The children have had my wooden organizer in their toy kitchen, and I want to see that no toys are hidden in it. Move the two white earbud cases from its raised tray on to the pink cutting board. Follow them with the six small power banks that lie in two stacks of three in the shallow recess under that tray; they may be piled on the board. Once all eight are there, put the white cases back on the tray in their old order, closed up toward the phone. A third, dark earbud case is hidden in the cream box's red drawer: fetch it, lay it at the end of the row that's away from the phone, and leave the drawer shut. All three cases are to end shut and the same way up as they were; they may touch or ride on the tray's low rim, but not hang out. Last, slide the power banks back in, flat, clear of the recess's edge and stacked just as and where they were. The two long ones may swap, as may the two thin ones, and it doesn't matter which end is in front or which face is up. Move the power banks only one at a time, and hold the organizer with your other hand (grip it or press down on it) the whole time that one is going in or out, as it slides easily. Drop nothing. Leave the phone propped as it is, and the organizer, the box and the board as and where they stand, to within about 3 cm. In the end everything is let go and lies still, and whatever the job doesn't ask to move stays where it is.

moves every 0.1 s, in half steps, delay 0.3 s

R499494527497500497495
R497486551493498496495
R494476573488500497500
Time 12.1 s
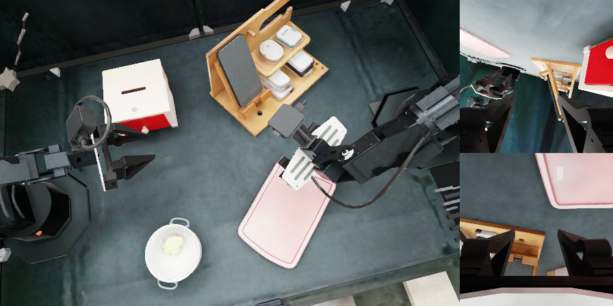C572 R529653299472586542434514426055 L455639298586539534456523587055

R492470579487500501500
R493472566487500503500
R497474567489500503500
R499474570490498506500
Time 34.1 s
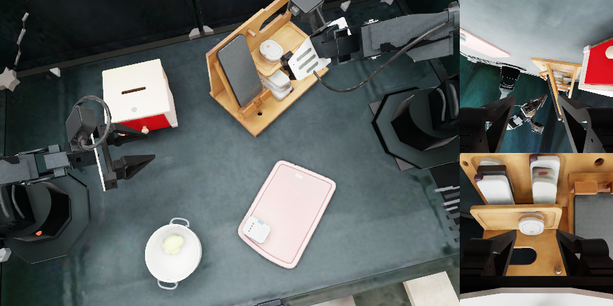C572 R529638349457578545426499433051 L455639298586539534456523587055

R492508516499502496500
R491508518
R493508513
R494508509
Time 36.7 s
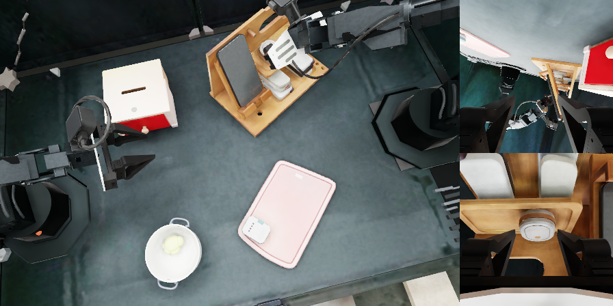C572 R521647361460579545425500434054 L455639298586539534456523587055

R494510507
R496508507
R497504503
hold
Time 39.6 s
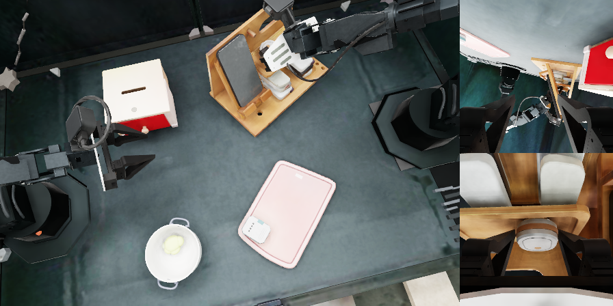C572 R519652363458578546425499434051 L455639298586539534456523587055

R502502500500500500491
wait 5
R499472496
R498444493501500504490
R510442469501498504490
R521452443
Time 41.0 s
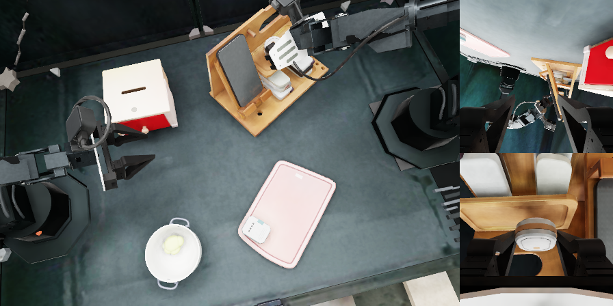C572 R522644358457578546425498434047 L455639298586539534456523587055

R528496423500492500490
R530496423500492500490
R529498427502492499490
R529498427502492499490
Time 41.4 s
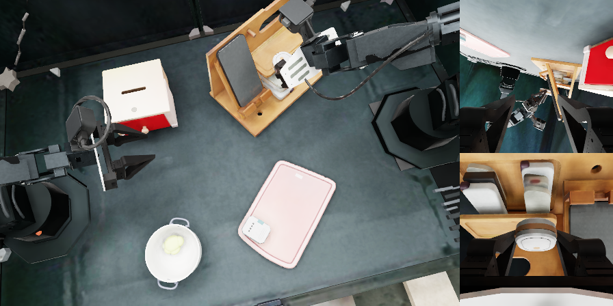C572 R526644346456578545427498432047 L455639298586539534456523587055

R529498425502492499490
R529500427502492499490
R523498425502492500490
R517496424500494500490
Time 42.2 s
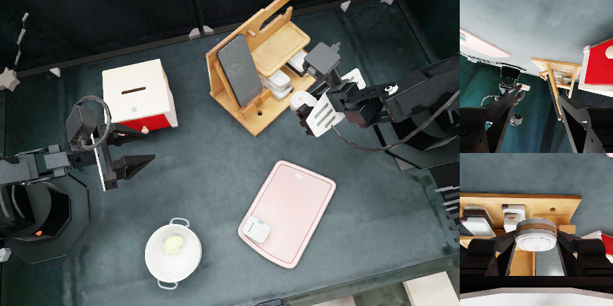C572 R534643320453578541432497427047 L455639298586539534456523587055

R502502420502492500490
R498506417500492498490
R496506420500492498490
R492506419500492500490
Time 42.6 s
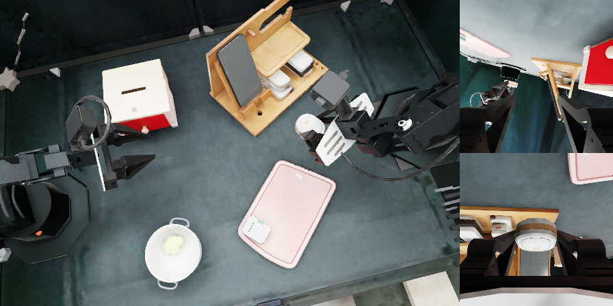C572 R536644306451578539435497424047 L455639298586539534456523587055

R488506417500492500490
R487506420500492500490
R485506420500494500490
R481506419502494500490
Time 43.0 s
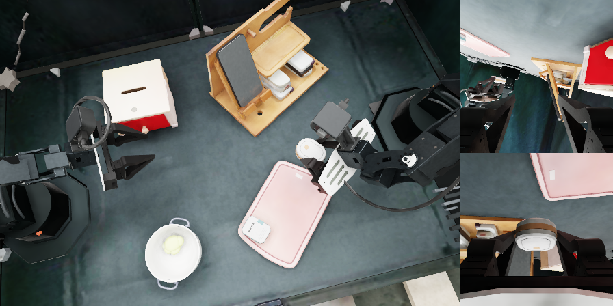C572 R535645293450579537438497422046 L455639298586539534456523587055

R482506423502492500490
R483506421500492500490
R482506417500492500490
R483504421500494500490
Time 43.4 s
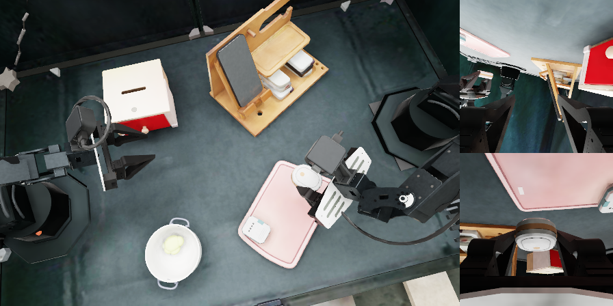C572 R532647279449579535441498419046 L455639298586539534456523587055

R483506421500492500490
R481508419500490500490
R484508424500490500490
R483522430500492500490
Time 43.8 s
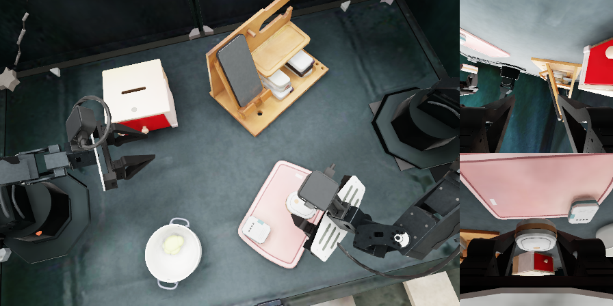C572 R529649266448579533444498417046 L455639298586539534456523587055

R483530438
R486526451
R490526466
R493526478
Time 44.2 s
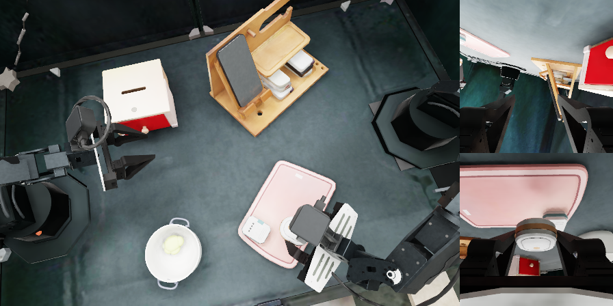C572 R526653254447579531447498415046 L455639298586539534456523587055

R496526484502498500490
R495520486
R497508489
R497504487
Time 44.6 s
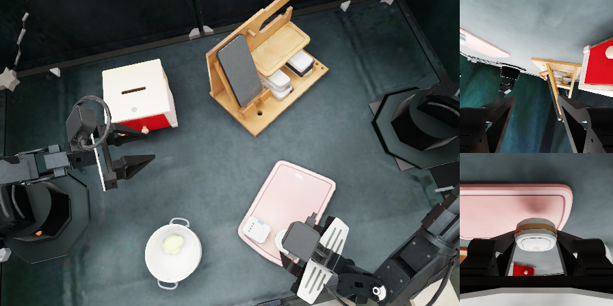C572 R524660250448579531448499415046 L455639298586539534456523587055

R497502487
R497502487
R495502486
R495502486
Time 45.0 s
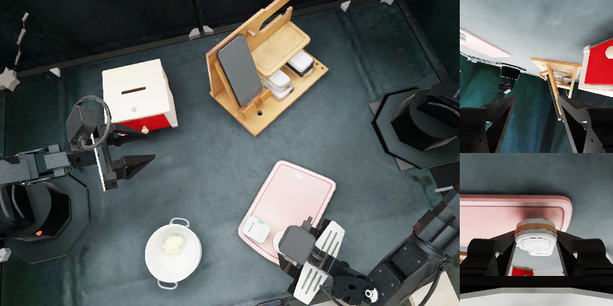C572 R524663249448579532448500415046 L455639298586539534456523587055

R495502488
R497498489
R498494491
R500494494
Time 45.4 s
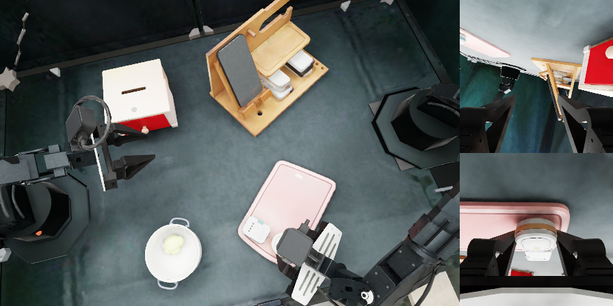C572 R523666248448579532448500415046 L455639298586539534456523587055

R500492494
R500492494
R501494494
R500494494
R501496494
R501494494
R501498496
hold
R498498501
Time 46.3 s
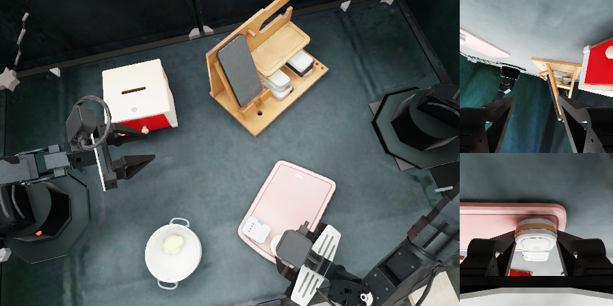C572 R522666247447579532448500415046 L455639298586539534456523587055

R497498503
R499498506
R499498506
R497498503
R497498503
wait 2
R500498502500500500514 L520484511502498499460
R500498502500500500509 L542468523503496497460
R500472498500500500507 L560458532503496495460
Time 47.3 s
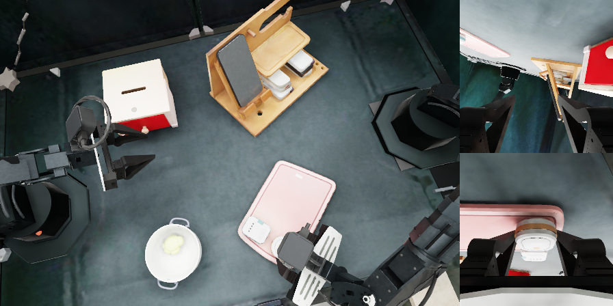C572 R523666246447579531449499414046 L455639298586539534456523587055

R500448498 L568456534504494493477
R500448498498500501500 L553464526503496495493
R506442510 L556468525503496495500
R512436524500498498500 L564466533505494495500
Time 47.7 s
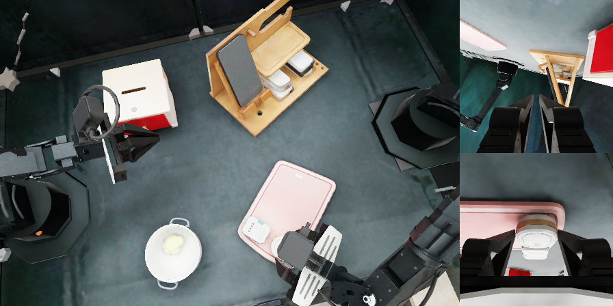C572 R523664247447579532448500414054 L461635302585537537454521586004

R514446526 L555472526503494497500
R521472547501502496500 L554476524501494496500
R527492563500504494500 L558480525503492497500
R529498571500506494500 L560482526505492497500
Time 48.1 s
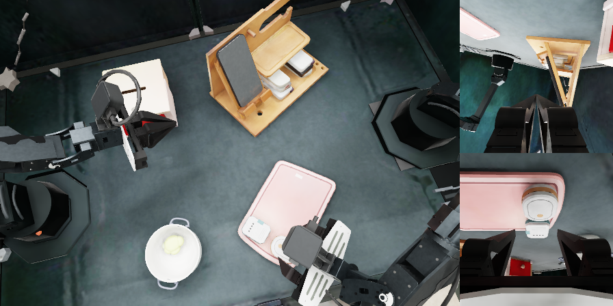C572 R523652248446579531449498414054 L470631308584535541451520585000

R530502576500506494494 L564486525503492497500
R534504579500504494494 L565492527502490499500
R533506574498504493500 L562496524504490501500
R532510576500504494500 L561502522504490501500
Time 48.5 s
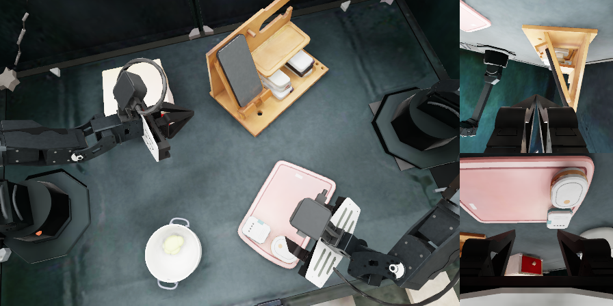C572 R527649259449580532446499416053 L480629312582534545447518583000

R534512577500504494500 L561510520502490500500
R535516575500504494500 L557512519502490500500
R534514577500504494500 L556518514503490503500
R534514579500504492500 L557524512503490505500
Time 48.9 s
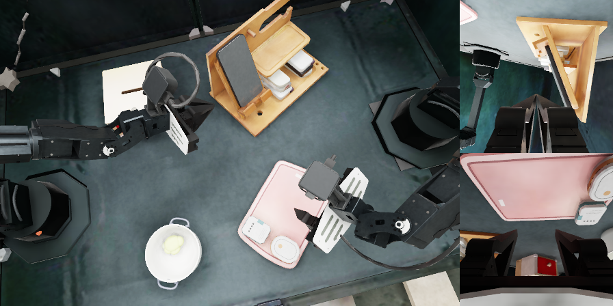C572 R532648272452582532443498418049 L490632317578536551441515580000

R533512574500504492500 L553524509503490505500
R530514576500504492500 L548528506501492504500
R532514578498504491500 L547532504500492506500
R528516577498504491500 L543532501500492506500
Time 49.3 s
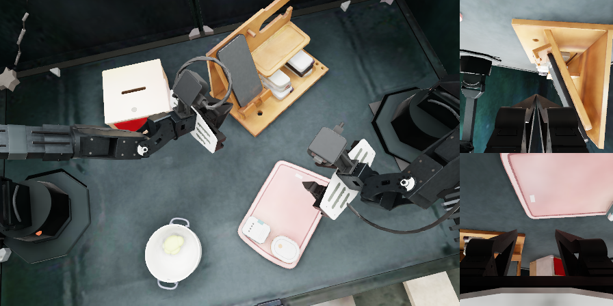C572 R537648285454583532441498419049 L498638320573539556436511576000

R523516578498506491500 L542532498500492506500
R519518579499506489500 L540534496500494506500
R516518576499506489500 L536534495500494506500
R509518577499508489500 L531528493500496506500
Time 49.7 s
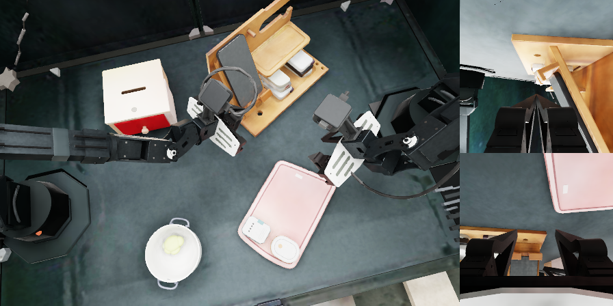C572 R541648299457585531438497421049 L505648322566544560431506572000

R505518578497508489500 L525520492501498504500
R502520575497508489500 L522512495501498502500
R492518570495508488500 L516498494
R487516559494506490500 L512484495
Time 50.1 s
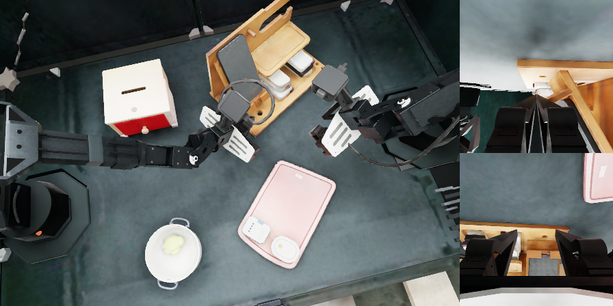C572 R542648312461586531435498424049 L510657321561550562428502569000

R483514549494506492500 L511478497
R482512539496506493500 L511476497
R483512527497504495500 L509476496
R486512521497502495500 L509476496
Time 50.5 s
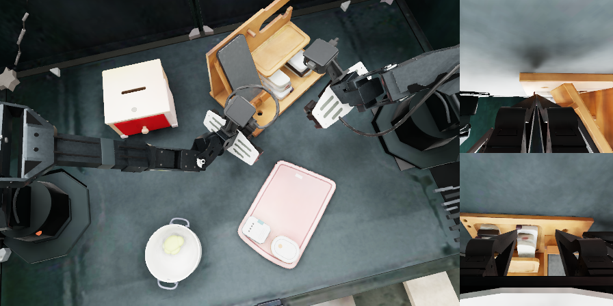C572 R541649325465589531431499427049 L511661321558551563427500568000

R488514515497502495500 L509478496
R490514514498502493500 L506480500
R491516510498500493500 L504482501
R491514510497500495500 L502488500
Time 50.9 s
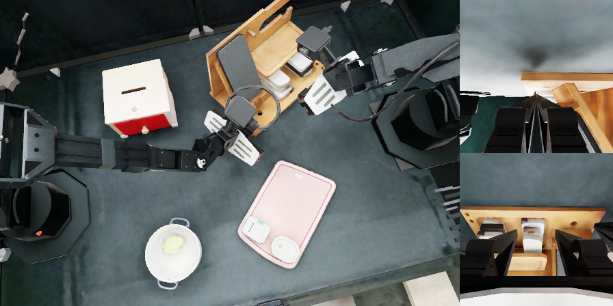C572 R539649331467589531429498429049 L511661320559551563427500568000

R491514510 L502492500
R491514510497500495500
R492514506497500495500
R493514502497500495500
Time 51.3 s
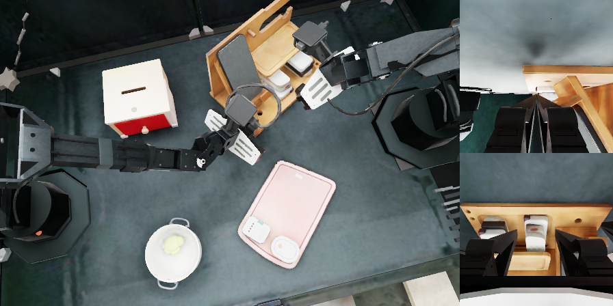C572 R538649334468590530429498430049 L512658320560550563427501569000

R494514499
R495514497
R497514495
R495514495
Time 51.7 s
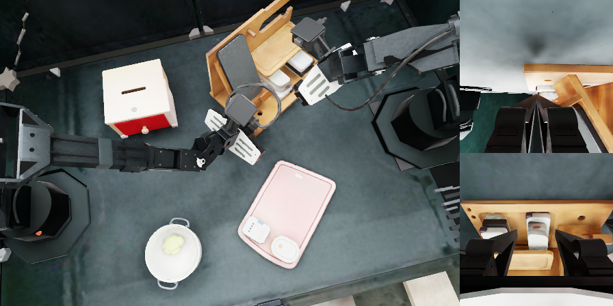C572 R538649335469590530428498431049 L512658320560550563427501569000

R497510497
R499506498
hold
hold
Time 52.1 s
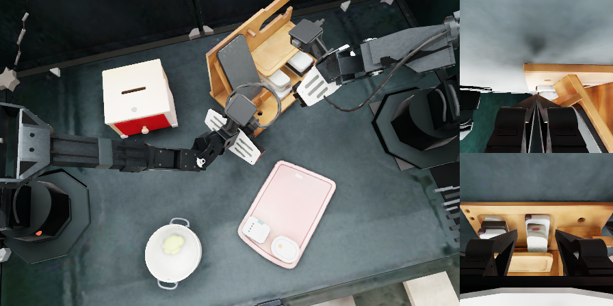C572 R537650335470591529428499430049 L512658320560550563427501569000

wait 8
L498506500
L496510499
L492518498
L488524497501500504500
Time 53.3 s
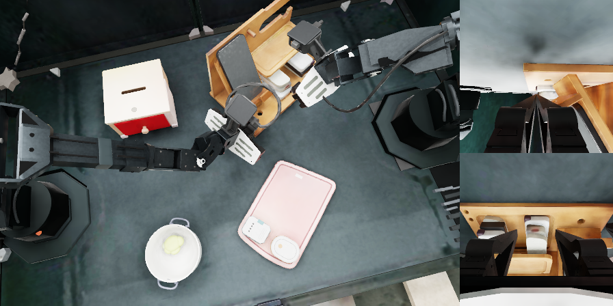C572 R537650335470591529428499430049 L512658321560549563427501569000

L484532496500500506500
L484538496
L486542497
L486542497501500504500
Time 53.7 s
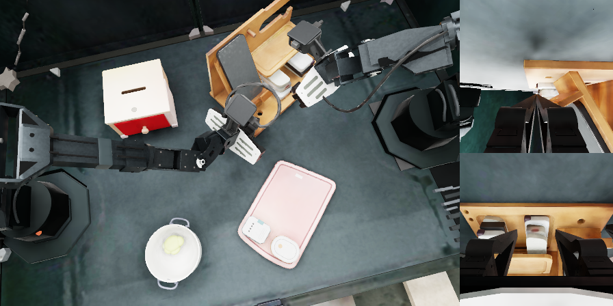C572 R537650335470591529428499430049 L512657321561548563428501569000

L486542497
L487542495
L488540497499500506500
L487542495499500506500
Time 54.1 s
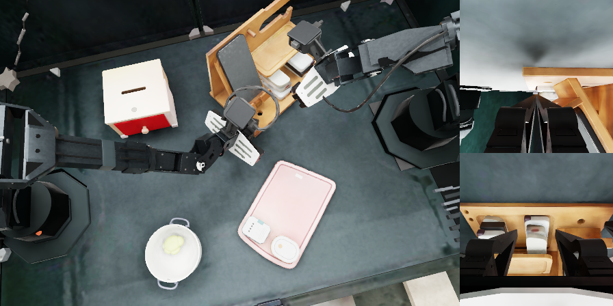C572 R537650335470591529428499430049 L512659321561547564428500569000

L488542497499500506500
L488540497499500506500
L486540497499500506500
L486538497497500505500
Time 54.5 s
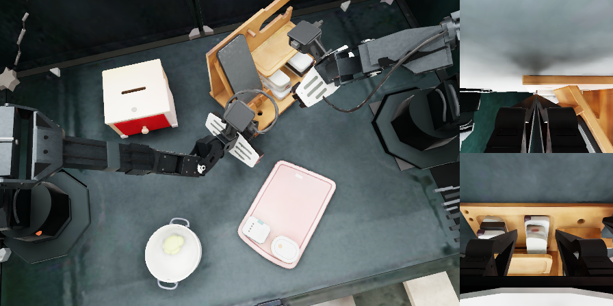C572 R537650335470591529428499430049 L512662321561546564428500569000

L486540497497500505500
L486542498497500505500
L486540498498500508500
L500500500500500500500
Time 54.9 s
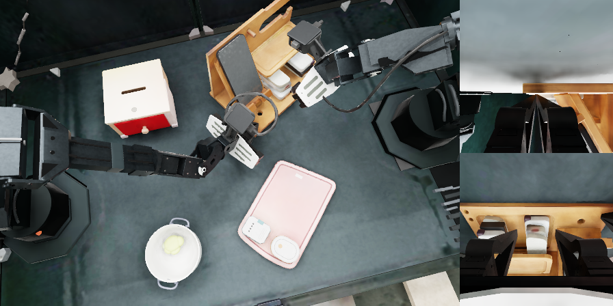C572 R537650335470591529428499430049 L512664320562546564428500569000

L500500500
hold
hold
hold
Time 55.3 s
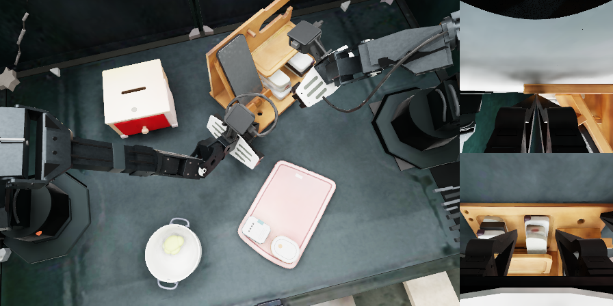C572 R537650335470591529428499430049 L513664320562545564428500570000

L498504500
L498506500
L498506500
L498506500
L498506500
L498518500
L498522500
L498522500
L496522501
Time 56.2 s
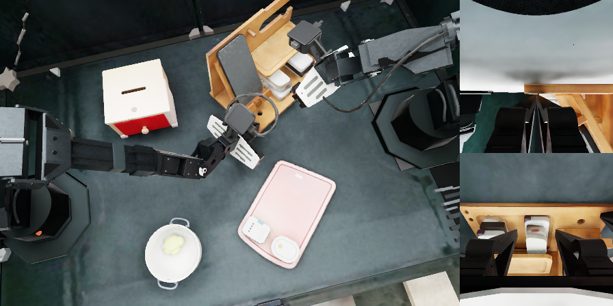C572 R537650335470591529428499430049 L513664320563545564428501570000

L496526499
L494528499
L494530499
L492532498
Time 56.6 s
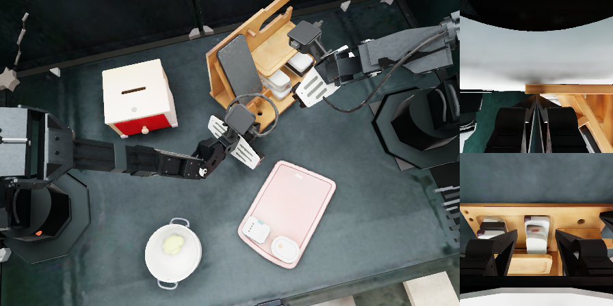C572 R537650335470591529428499430049 L513664321563544564429501570000

L492534498
L492534498
L490534498
L490536498497500505500
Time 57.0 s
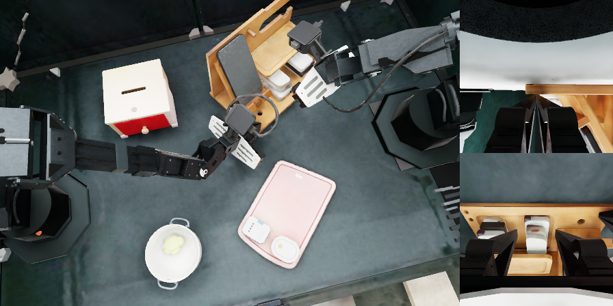C572 R537650335470591529428499430049 L514664321564543564429501570000

L488538497497500505500
L488538497496500507500
L488538497496498507500
L486538497496500507500
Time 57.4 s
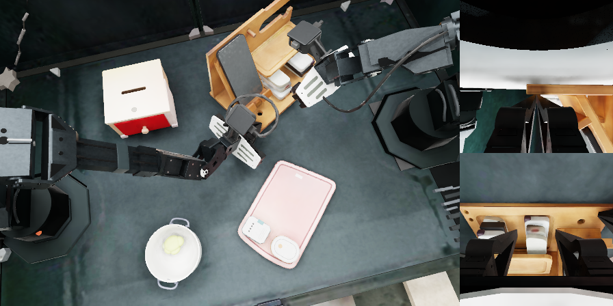C572 R537650335470591529428499430049 L514664321564542564429501570000

R486502515 L486540498496498507500
R472508528 L486540497496500507500
R459510541 L486542498496498507500
R458508545 L486542498496498509500
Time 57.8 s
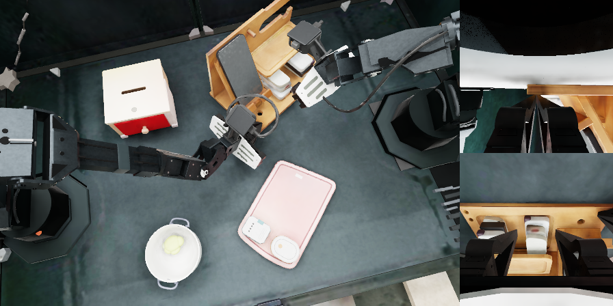C572 R537651335470591529429499430049 L515664321564541564429501570000

R466504535 L484542498496498509500
R472508528 L486540498496500509500
R476512521 L484542498496500509500
R479512519 L484542498496498509500
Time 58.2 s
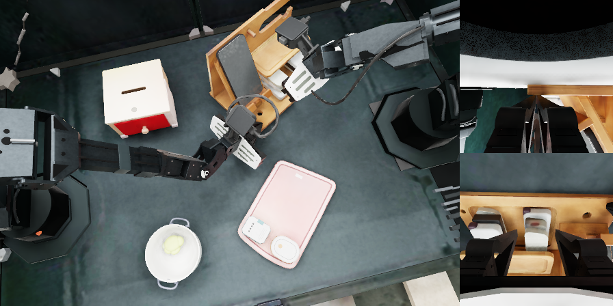C572 R532653340471591529429500430049 L515664321565541565429502570000

R481508520 L484544496496500509500
R483506516 L484544498494498509500
R484504514 L484544498496500509500
R486504513 L484544498496498509500
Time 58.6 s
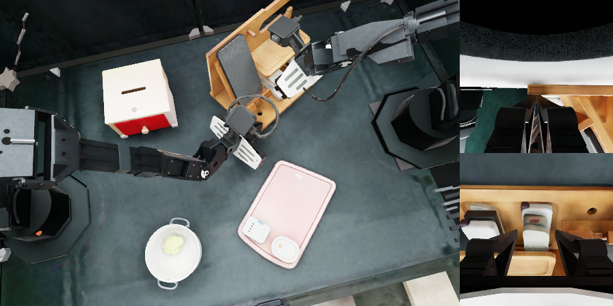C572 R529656343471591529429499430049 L515664321565540565429501570000

R486504513 L484544496496498509500
R488506514 L484544498494498509500
R491502510 L484544498494500509500
R492496508 L484544498496500509500
